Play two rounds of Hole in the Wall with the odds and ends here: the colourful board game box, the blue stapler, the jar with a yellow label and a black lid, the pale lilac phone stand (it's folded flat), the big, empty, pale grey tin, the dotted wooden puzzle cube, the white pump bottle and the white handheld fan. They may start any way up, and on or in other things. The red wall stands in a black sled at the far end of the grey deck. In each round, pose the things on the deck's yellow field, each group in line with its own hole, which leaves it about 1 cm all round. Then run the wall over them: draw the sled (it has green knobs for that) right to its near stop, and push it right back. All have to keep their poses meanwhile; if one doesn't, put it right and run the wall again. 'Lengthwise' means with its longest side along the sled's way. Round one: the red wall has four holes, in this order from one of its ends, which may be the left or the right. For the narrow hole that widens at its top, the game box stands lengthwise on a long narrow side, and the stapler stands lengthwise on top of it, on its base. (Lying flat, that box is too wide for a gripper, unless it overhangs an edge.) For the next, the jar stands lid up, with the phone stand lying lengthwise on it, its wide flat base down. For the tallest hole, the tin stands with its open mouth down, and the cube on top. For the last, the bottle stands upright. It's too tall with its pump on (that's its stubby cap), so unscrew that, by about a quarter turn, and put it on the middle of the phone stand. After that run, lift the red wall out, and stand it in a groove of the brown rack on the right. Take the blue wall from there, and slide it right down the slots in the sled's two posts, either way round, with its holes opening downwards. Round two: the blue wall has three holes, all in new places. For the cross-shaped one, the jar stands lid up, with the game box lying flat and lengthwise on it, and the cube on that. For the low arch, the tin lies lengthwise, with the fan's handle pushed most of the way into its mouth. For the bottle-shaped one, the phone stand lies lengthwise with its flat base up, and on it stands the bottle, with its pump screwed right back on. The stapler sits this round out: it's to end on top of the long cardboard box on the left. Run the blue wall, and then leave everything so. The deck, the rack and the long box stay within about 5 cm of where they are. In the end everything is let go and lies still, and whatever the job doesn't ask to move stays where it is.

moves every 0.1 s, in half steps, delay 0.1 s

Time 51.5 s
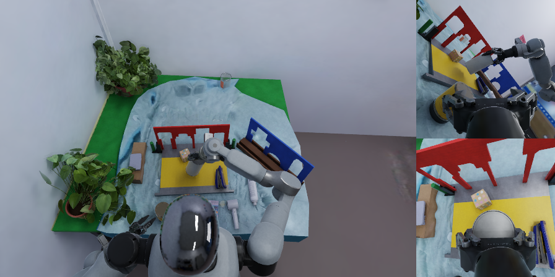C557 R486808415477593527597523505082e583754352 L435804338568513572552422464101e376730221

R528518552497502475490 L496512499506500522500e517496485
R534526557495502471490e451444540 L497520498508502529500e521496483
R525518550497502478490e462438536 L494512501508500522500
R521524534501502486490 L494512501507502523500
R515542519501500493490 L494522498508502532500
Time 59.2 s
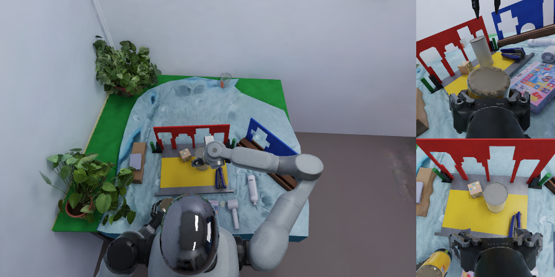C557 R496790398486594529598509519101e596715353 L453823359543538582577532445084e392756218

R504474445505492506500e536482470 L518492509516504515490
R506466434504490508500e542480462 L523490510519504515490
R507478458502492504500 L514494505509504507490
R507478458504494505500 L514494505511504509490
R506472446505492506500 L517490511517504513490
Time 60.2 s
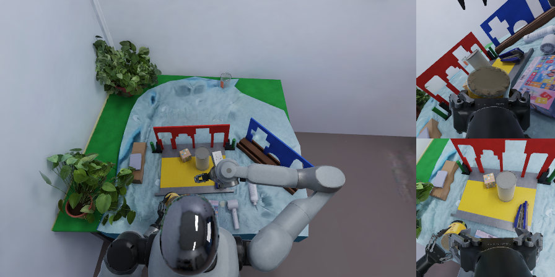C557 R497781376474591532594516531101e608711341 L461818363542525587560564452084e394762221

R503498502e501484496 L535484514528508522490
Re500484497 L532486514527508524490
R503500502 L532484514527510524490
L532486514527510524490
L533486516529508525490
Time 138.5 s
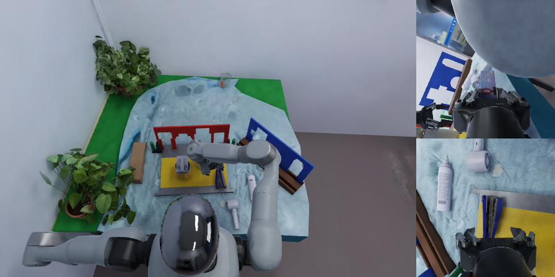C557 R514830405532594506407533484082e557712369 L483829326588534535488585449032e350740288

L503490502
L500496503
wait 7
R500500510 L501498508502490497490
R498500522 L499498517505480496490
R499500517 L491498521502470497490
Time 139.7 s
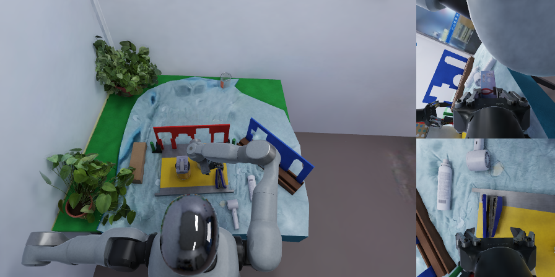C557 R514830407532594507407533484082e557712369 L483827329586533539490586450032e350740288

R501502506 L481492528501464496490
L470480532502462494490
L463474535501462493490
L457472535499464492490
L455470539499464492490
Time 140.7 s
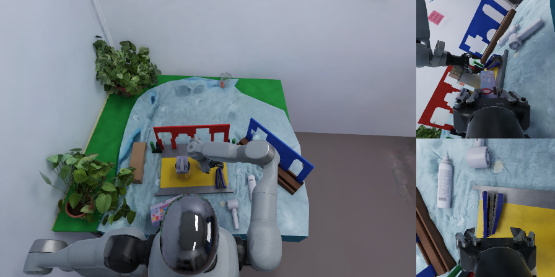C557 R514830408532594507407533484082e556712369 L465818347553524581529585456032e351745282

L456482537497474488490
L467484530499480489490
L468486531497480488490e502504484
L457486543497474485490e503506482
L465484536499478489490
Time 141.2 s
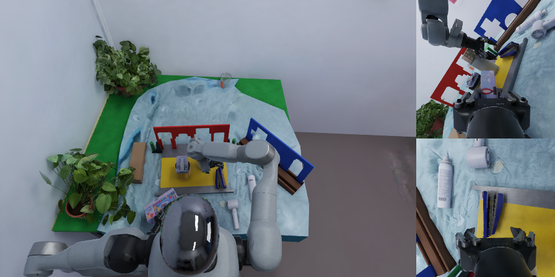C557 R514830408532594507407533484082e556712369 L456815355540522589543581460032e351746281

L466484534497480488490
L458482541493474482490
L469482534495480486490
L472480536494480485490
L463480547492474481490
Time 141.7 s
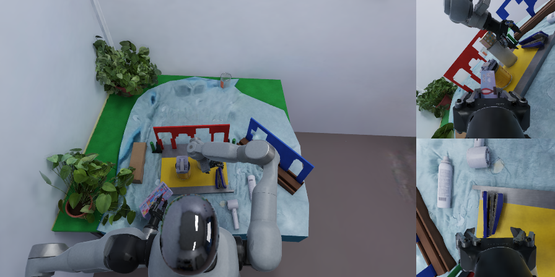C557 R514830408532594507407533484082e556712369 L446811365523522595560574469032e352746279

L479478537497482488490
L486482535494484485490
L480490542486476479490
L488478549487474475490
L498478542488476473490
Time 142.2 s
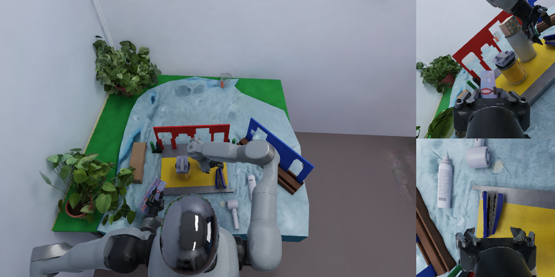C557 R514830408532594507407533484082e556712369 L438809376507529595576561476032e353750279

L508482542487474475490
L513484545487474475490e555600492
L515486559488478476490
L506490571489480479490
L501492564492484484490
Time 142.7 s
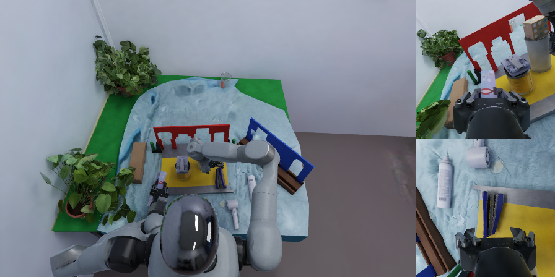C557 R514830408532594507407533484082e556712369 L440806389493544590592537489032e364770279

L499496563491488485490e524532557
L500502568489490484490e515518572
L496494580492490484490
L497498553494492488490
L496500555495492486490e505498549
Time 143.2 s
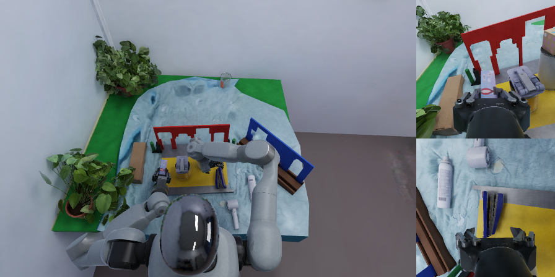C557 R514830408532594507407533484082e556712369 L440806405491553585597523496032e372780291

L501510564491494483490e502492562
L492504575491492483490
L495506552493494487490
L497512540495494491490e497484540
L499520534495494491490e488476541
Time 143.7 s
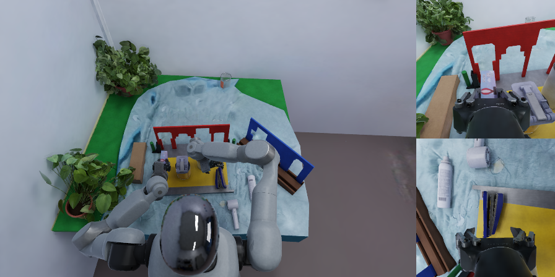C557 R514830408532594507407533484082e556712369 L440807418495560580600509500033e374780302

L493518532495494494490
L496518525495496494490
L500514520495498494490e489478527
L498510519496498495490e481466531
L495506516
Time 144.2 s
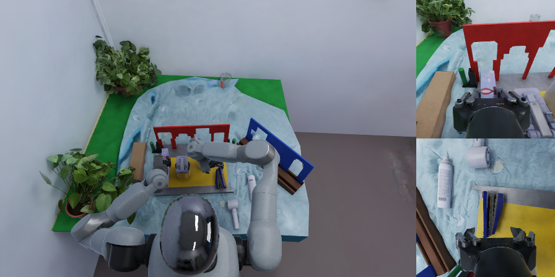C557 R514830408532594507407533484082e556712369 L440811425496563577600502503033e373776310

L501510511497498498490
L501510511e491478521
L500508513498498496490e486470525
L496506512
L499506507
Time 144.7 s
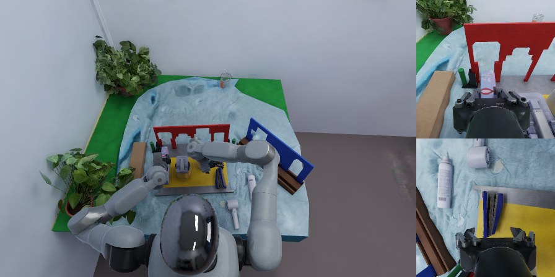C557 R514830408532594507407533484082e556712369 L439812428496565576600500505033e370771314

L500504503
hold
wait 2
L503514500
R498500499 L503522500
R498498499 L502528497
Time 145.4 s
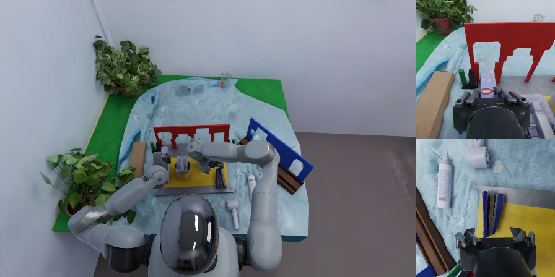C557 R514830408532594507407533484082e556712369 L439813429496565576600500505033e370770315

L501524498e492486507
L501520498e490482510
L497510500
L498508499
L497510500
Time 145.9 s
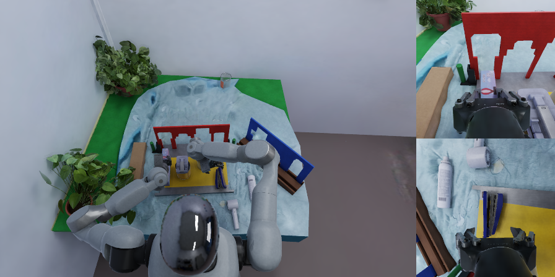C557 R514830408532594507407533484082e556712369 L439818428496565576600500505033e369769316

L498514499
L498518499
L500514497e495490506
L501508498e495488509
L502504497
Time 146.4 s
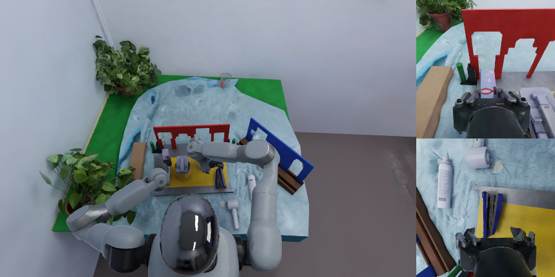C557 R514830408532594506407533484082e556712369 L439820429496565576600500505033e369768316

L501504498498500499523
L500504497498500499523
L500504497498500499520
L498502499498500499507
hold
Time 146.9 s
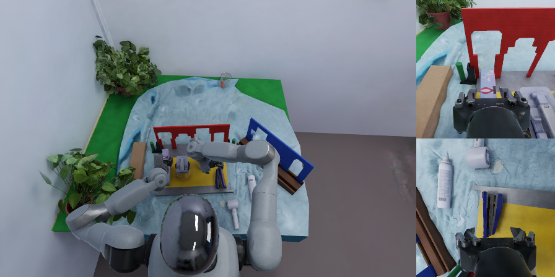C557 R514830408532594507407533484082e556712369 L439820429496565576600499505054e368767316

hold
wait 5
L501496493
L502488484
L504472465
L507460452
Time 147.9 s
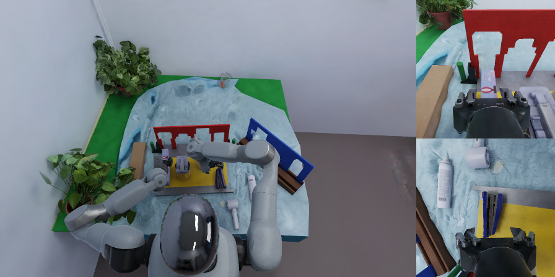C557 R514830408532594507407533484082e556712369 L439819428496565576600499505054e368767316

L509450446
L511448443
L508468463
R510520503500506500500 L517474468506508502528
R519540508498512499500 L521472460511512506528
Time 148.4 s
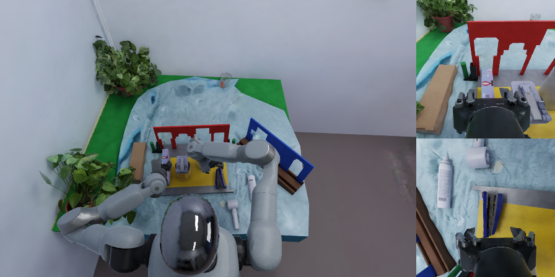C557 R514830408532594507407533484082e556713369 L440808416497565576600500505058e363762312

R524554506498508499500 L537476455519522508520
R520554503 L546484460524528508505
R516544499 L545494459520530510500
R516534499e511534499 L543492460523528510500
R510518500500502500494e511526499 L541490463523528510500
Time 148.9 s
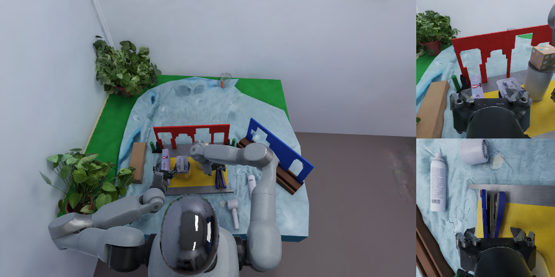C557 R518840409533594505407533488082e556719369 L448802408509549587598509485082e358756305

R504510498499502502494 L543496460520528510500
R500502500500500500488 L540490465523528510500
R502502501500500500488 L542494462523528510500
R502502501500500500488 L538494464523528510500
R502502501500500500488 L538494464523528510500
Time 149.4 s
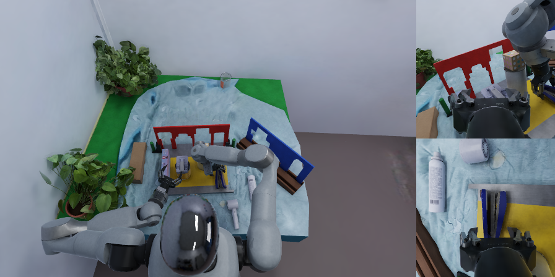C557 R519842409533594505406533488068e558722369 L459798400528530591590524464082e354751300

R502502501500500500488 L536494467521528512500
R502502501500500500488 L537494465521528512500
R501502498500500500488 L536492467524526511500
R501502498500500500488 L536496467523526510500
R501490498500500500488 L536496467523526510500
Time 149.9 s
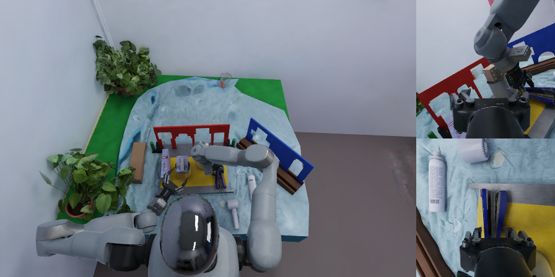C557 R519842409533594505407533488049e558722369 L469794391549513586576543451082e352746298

R500482497500500500488 L532494472521524509500
R500482500500500500494 L520500480512516507500
R499476504500500500494 L513500487509510505500
R502474501500500500494 L513494490509510505500
R502472504500500500504 L513498490508510503500
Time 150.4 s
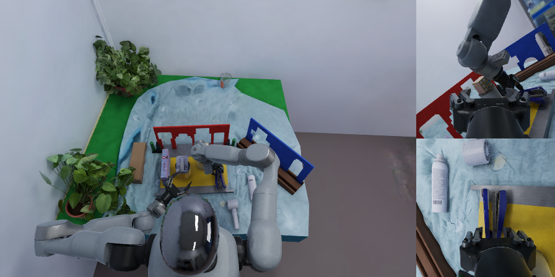C557 R519839408533594504406533488046e558720369 L475792386561505579565554447082e352745298

R502478501 L509496492506508502500
R500482503 L508500493504506501500
R500484503 L508496493504504501500
R502484501 L508498493504504501500
R502484501 L511496493504506501500
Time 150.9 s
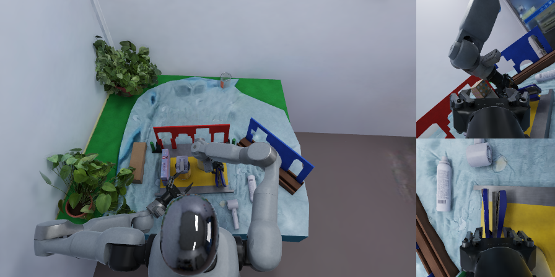C557 R519835409533594504406533488046e559717369 L477792384566502576560558446082e352745298

R502484501 L509498495503506502500
R500490503 L505498496
R500494503
R502496501
hold
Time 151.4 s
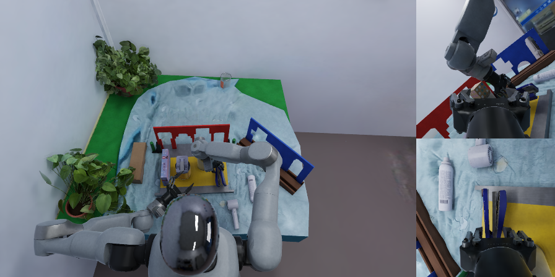C557 R519833409533594504406533488046e560716368 L479791383568502573558560445082e352745298

hold
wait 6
R501482486498504503500 L508498493506506502500
R502464471495506506500 L517494488510510503500
R503446464494508508500 L519494485514514505500
R502442458493510509500 L525492481515518507500
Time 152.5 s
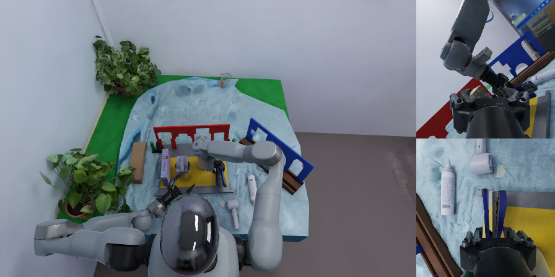C557 R519829406531595502406531489046e563713368 L480790382571500571555563446082e352745298

R502444461495510509500e531442483 L522494484514516508500
R505442461495508509500e528436481 L521494486515516507500
R506440459494508508500 L523492483515518507500
R507444462494510508500 L521496483515516507500
R503444460493510509500 L522492482516516505500
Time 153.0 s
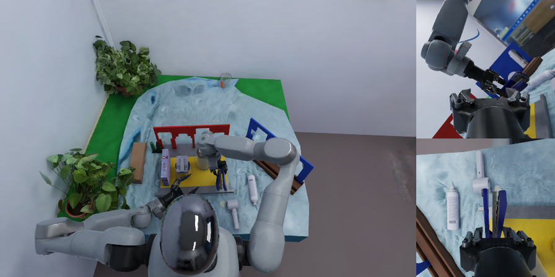C557 R520813394522597492403522497046e572699363 L487788376582495557541575448082e352745300

R502442458493510509500e526440470 L523492483515518507500
R504442462494510508500e519434469 L522492484514518505500
R507442462495508506500 L522490484516516505500
R506442459494510508500 L523492483516516505500
R506446459494510511500 L522492484515516507500
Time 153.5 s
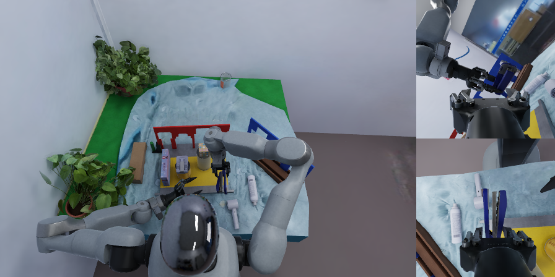C557 R521799383514598484401515504046e579687356 L493786370590493543528584454082e353746301

R504444462494510511500e525446458 L523492487515518507500
R505444461494510508500e516440457 L524490486516518505500
R507448468496508505500 L520490488515514504500
R506468476496506505500 L512494491509508505500
R503488490 L517492488512512504500
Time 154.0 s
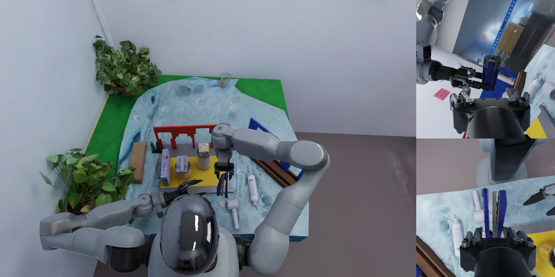C557 R521786374505597478401507512046e585677347 L498784366596493529518591462082e354747304

Re485472491 L523490483516518505500
Re478468493 L523490487514516505500
L511494496508508503500
L511494493506506502500
L512496491508508503500
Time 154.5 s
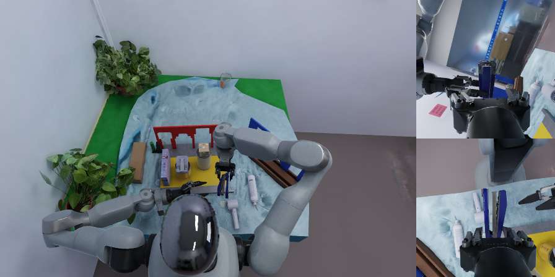C557 R522784374504597477401507513046e584673345 L502783363598495518510594469082e355748306

Re487484497 L512494491509508502500
Re485482496 L511494493507508501500
L511496493506508502500
L509496495506506502500
L509494495506506502500
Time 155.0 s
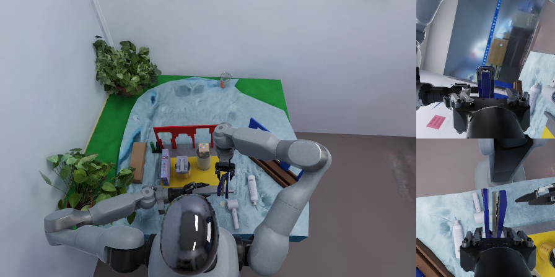C557 R522785373504597477401507513046e582671344 L505782360599497510506597475082e356749308

L505496496
L502496501
hold
hold
L526496502503500500500
L552494502506500499500
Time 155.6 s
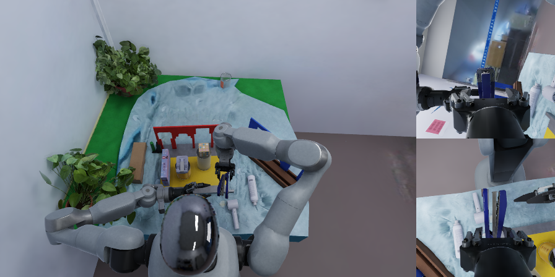C557 R522785373504597477401507513046e582671344 L506782360600498508504597477082e357750310

L564492502
L559494503
L543496503
L533500503
L529502505
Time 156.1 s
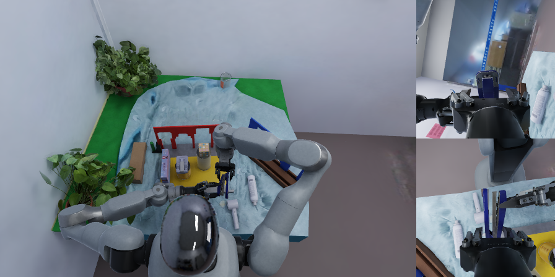C557 R522785373504597477401507513046e582671344 L519780361600497508505598479082e363759316

L529500502
L523500503
L517500501
L513500503
L513500503e512518501
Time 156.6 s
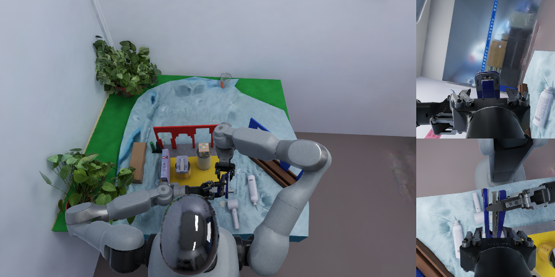C557 R522785373504597477401507513046e582671344 L525780361600497508505598479082e367763319

L516502502e514520501
L516500502
L512502501
L504502501498500499460
L500502500500500500460
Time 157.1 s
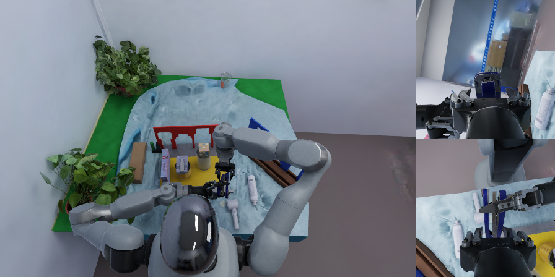C557 R522785373504597477401507513046e582671344 L528780361600497508505598479082e369766320

L500502500500500500460
L500500500500500500460
L500500500500500500460
L500502500500500500460
hold
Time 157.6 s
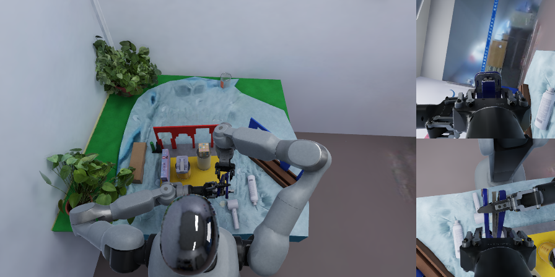C557 R522785373504597477401507513046e582671344 L528780362600497508505598479057e369766320

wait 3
R500500500500500500519
R500500500500500500519
R500500500500500500514
L500496497
L500496497
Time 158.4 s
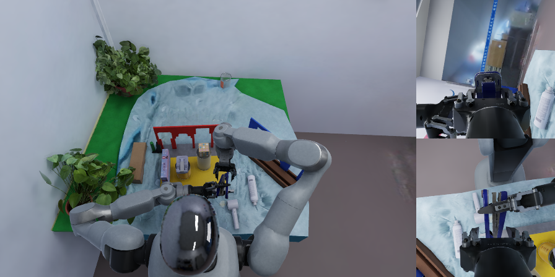C557 R522785373504597477401507513063e582671344 L528781362600497508504598479057e369766320

L501496498
hold
R502492501
R500486503
R499466512
R498450516
R497438520
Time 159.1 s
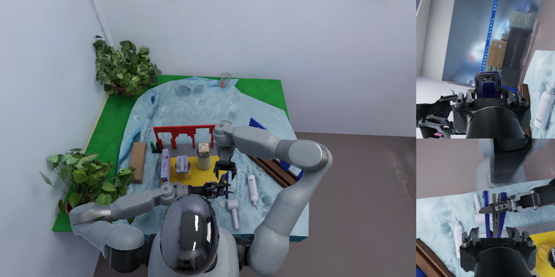C557 R522780374504597476401507512063e582669343 L528781362600497508505598479057e369766320

R495434519
R495444519 L483506509501500508490
R497456518 L468512518502500517490
R498478509e481476488 L448514531505500526490
R499492504e482478491 L441514533506502532490
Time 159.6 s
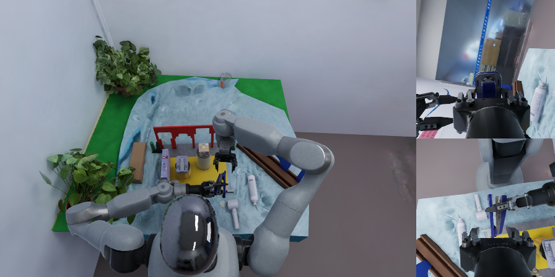C557 R521768377504597477401507513063e581665340 L525783363600503508499598479057e367763319

L454508527504502524490
R513518503503498500514 L456508527506502522490
R522532502507496501514 L445516528505502529490
R521532496504498501510 L451510530504500524490
R528540494506498502500 L459506527504500521490
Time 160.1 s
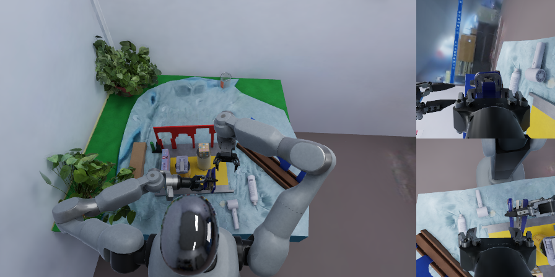C557 R523770378504598481401506511075e581663338 L510788371595530507472594483057e360750319

R538554499510498503500 L455514526504500524490
R542562495509498502500 L450512532506500525490
R541562493509496502500 L450512529503500525490
R541562493509496502500 L447514532503500525490
R542562492509498502500e562554492 L447512535506500525490e498490503
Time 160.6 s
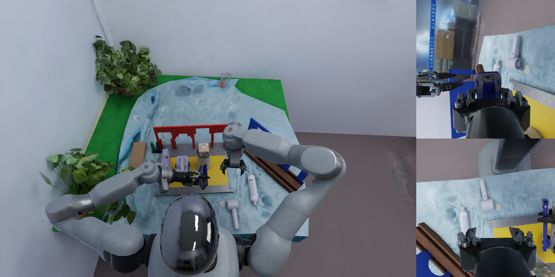C557 R532783380504600491400504508077e591669336 L499792377587550507452586485057e358744320

R541562493510498503500e563560491 L449514534505500526490e501494506
R537564491510496503500 L449512534503500525490
R536562493509496502500 L451512533504500524490
R539562492508496503500 L450512535504500524490
R541562493510496503500e554558476 L450514532503502525490
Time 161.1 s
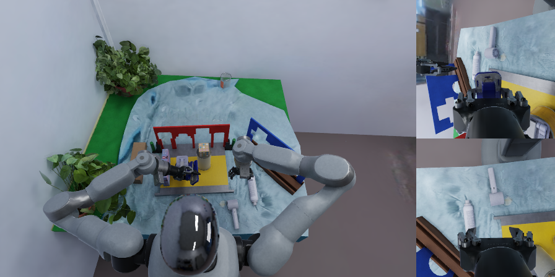C557 R543798380503600502400503504077e604681333 L485796384573568509433573488057e358741322

R540562491510498503500e551560474 L450514532503500525490
R536564490509498505500 L450512532505500526490
R539564492509498505500 L450514532505500526490
R539564492509498502500 L451514530503500525490
R539562492509498502500 L448514531503500525490
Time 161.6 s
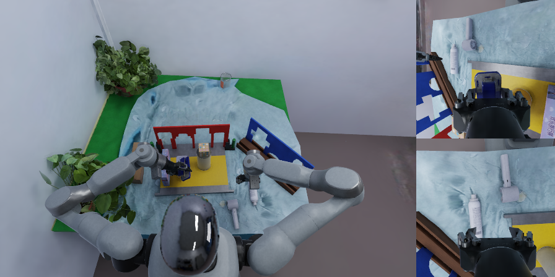C557 R553813381501599513400501501077e615693327 L472800391555583510418556491057e360739327

R541564493509496502500 L449514534503500525490
R542562492509498502500e535554461 L449514534503500525490
R542564492510498503500e533554460 L447516532503500525490
R539564492509498505500 L447514532505500526490
R540564491508498503500 L448514531505500526490
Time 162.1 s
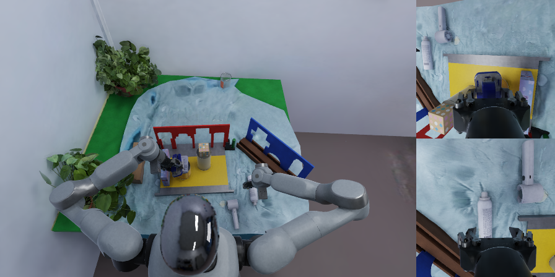C557 R563827381499597524400500496077e622704319 L459804398535593512407536492057e363737332

R528538494 L447514532504502528490
R512516491 L444516533504502528490e512470527
L450514532503500522490e509462525
L468506521502498514490
L475506516501498511490
